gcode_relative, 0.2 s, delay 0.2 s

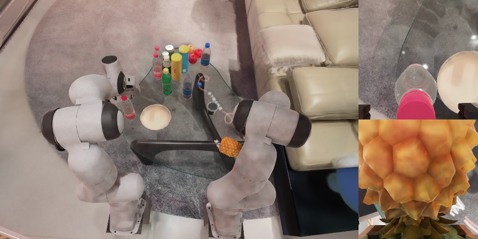R 273 -379 59, -44 25 -86, 76 -41 -51, 54. L 515 319 218, -1 0 -100, 14 -99 0, 78. Camera -181 -21 1175, 51 2 -86, 4 -100 0

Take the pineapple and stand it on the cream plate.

T1 G91 G1 X12.2 Y28.3 Z8.8 A-1.4 B3.0 C-3.7 S13.3
T2 G91 G1 X-6.5 Y-17.2 Z12.4 A0.0 B-3.9 C-2.8 S77.9
